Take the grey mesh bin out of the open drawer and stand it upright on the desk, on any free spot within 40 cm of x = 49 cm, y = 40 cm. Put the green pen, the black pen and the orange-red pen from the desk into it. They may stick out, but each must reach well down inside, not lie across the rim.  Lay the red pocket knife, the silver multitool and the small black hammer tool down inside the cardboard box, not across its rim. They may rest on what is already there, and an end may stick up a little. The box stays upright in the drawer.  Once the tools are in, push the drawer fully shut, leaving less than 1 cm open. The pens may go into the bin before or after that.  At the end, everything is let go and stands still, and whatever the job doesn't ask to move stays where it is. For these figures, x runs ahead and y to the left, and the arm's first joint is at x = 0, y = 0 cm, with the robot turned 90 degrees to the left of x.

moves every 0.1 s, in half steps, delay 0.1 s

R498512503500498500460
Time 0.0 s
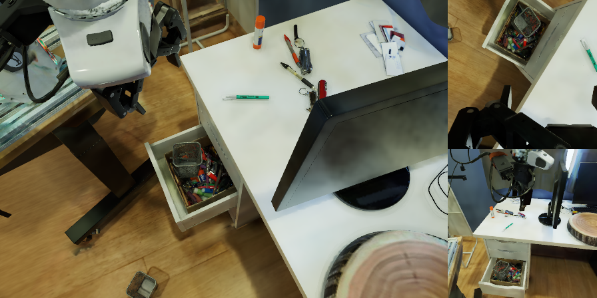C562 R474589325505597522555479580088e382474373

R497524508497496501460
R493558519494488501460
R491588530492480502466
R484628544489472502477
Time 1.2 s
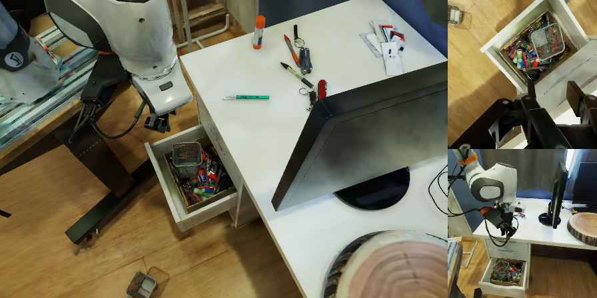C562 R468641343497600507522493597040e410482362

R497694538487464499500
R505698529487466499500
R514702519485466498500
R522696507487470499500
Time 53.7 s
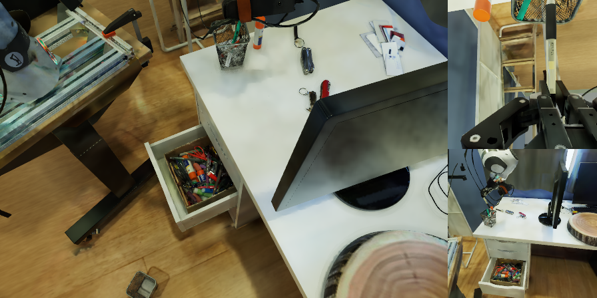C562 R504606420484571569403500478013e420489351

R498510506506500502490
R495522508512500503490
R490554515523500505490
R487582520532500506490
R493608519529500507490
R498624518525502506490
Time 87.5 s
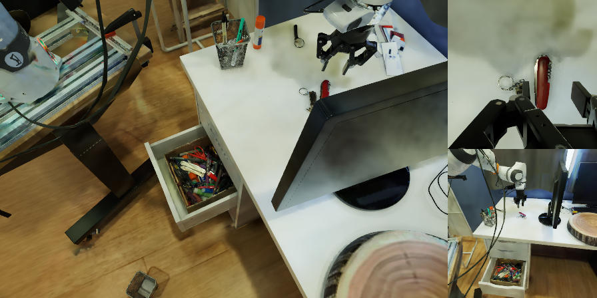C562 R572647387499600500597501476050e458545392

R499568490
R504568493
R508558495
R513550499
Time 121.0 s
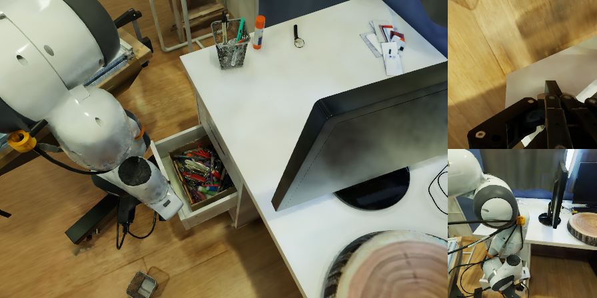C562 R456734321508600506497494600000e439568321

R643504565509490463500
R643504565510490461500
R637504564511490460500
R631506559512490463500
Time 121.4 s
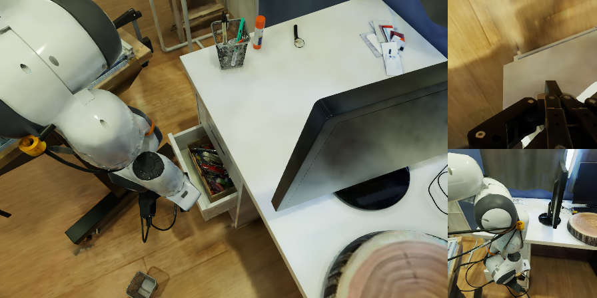C562 R474734329521597511490491599000e438572322

R619506552511492464500
R610508546509492468500
R588508537506494475500
R572506529505496482500
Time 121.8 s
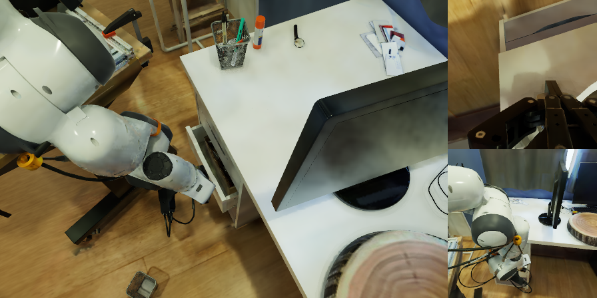C562 R490734337534592518483487598000e434578320

R557506522502498489500
R548506518502500494500
R541506517
R540504519
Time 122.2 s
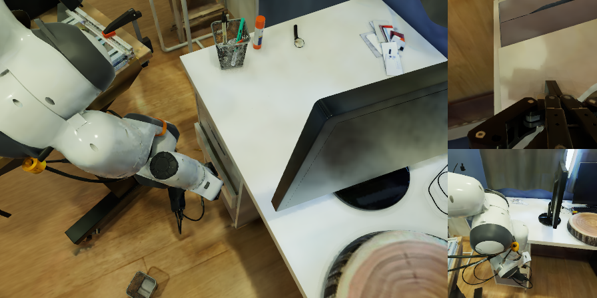C562 R497735340539590519482487597000e433582320

R538504519
R538504519
R531504518
R526504514
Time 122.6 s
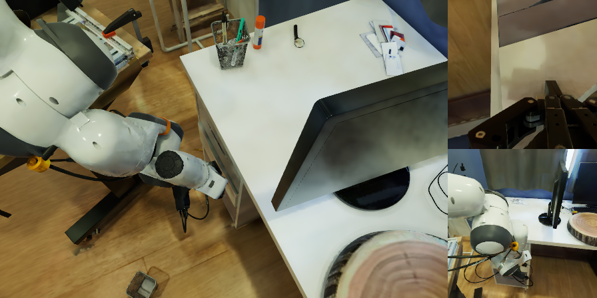C562 R501735341539590520481487597000e433583321

R521504511
R515504510
R514504509
R514504509
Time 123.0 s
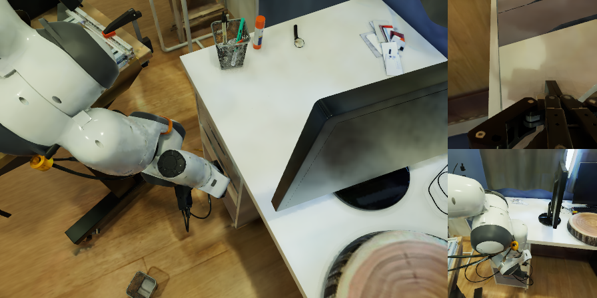C562 R502735341540590520480487597000e434583322

R514504509
R511504509
R507502507
R507500507
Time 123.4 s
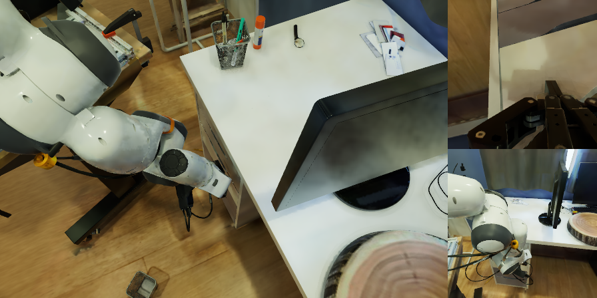C562 R503735342539590519481487597000e435584322

R507500507
R507500507
R507500507
R507500507
R507500507
R507500507
R507498507
R507498507
R496498502
R487498499
R462488485499502502540
R436480474498504503540
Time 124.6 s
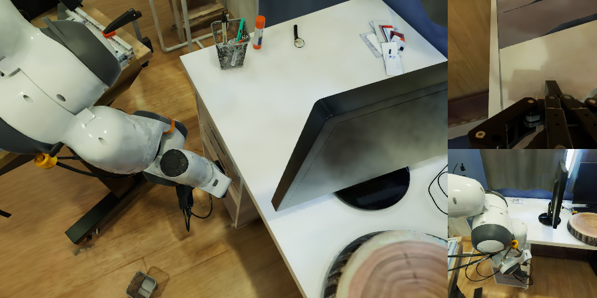C562 R503736342539590519482487597002e435583322

R412452463494506513540
R391428455493510522540
R390412454492510528540
R398402456493510529540
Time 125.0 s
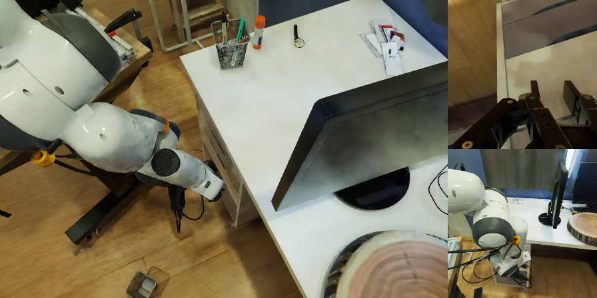C562 R496733338536592516486488598038e436579322

R411412465494508525537
R420428473496506521528
R427450480499504516518
R436468485499504513508
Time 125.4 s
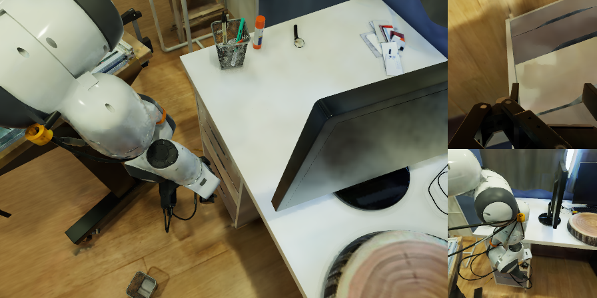C562 R490724335530595513490490599076e441566323

R442480487500502512500
R446484487499502509500
R452486486499502509500
R456484484499502509500
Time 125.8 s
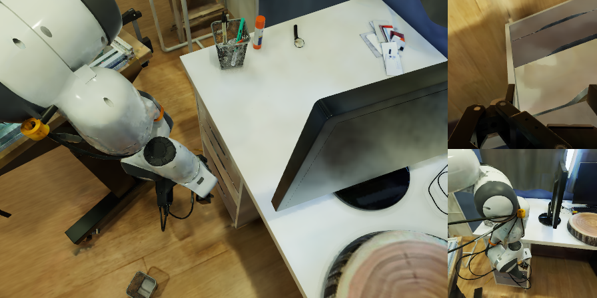C562 R488722335528595512491490599080e442563323

R463484488500500507500
R472488496
R482492503
R490498505
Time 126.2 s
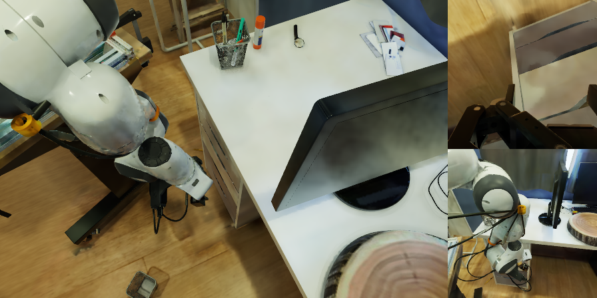C562 R484720332525596511491490599080e442560323

R497502505
R502504501
R503504499
R504504500
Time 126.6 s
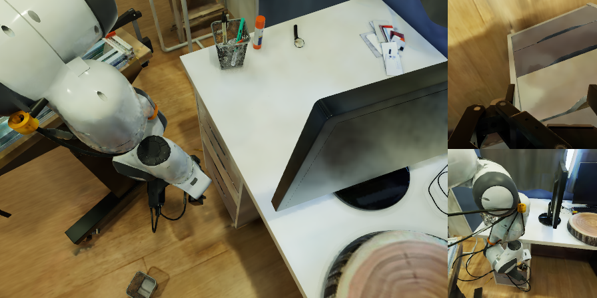C562 R482720333524596512491490599080e442559323

R504504500
R506504502
R506504502
R506504502
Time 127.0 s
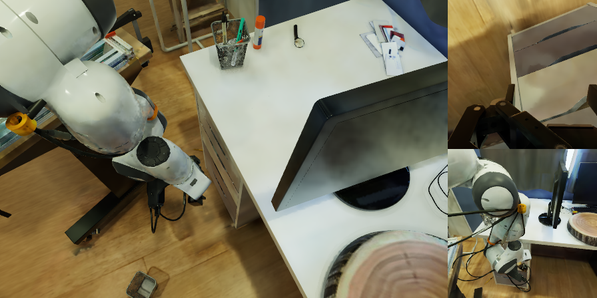C562 R482720333524596512492490599080e441559322

R504504500
R503506499
R502506501
R502506501
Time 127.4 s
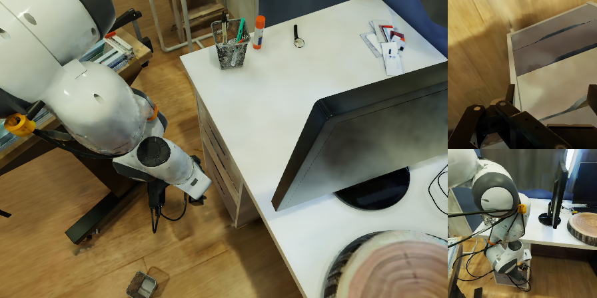C562 R483720333525596512491489599080e441559322

R502504501
hold
hold
hold
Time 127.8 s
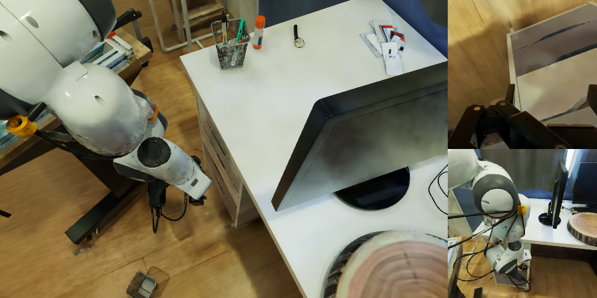C562 R483720333525596513491489599080e441559322

hold
hold
hold
hold
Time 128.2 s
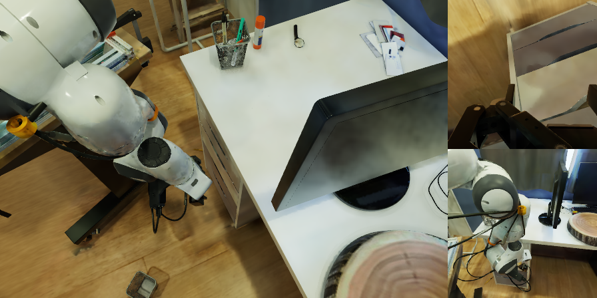C562 R483721333525596513491489599080e441559322

hold
hold
hold
hold
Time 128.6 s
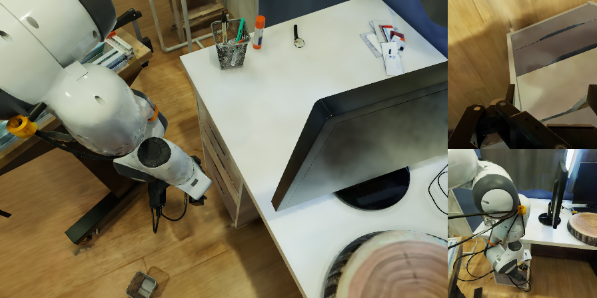C562 R483721333525596513491489599080e441559322

hold
hold
hold
hold
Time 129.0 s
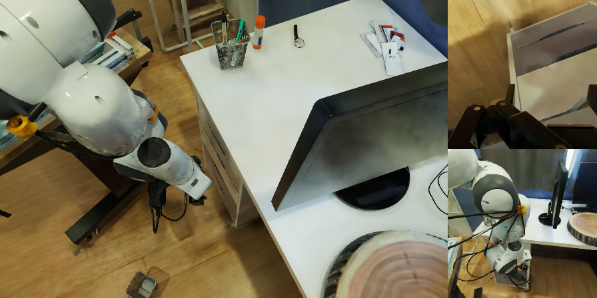C562 R483721333525596513491489599080e441559322

done
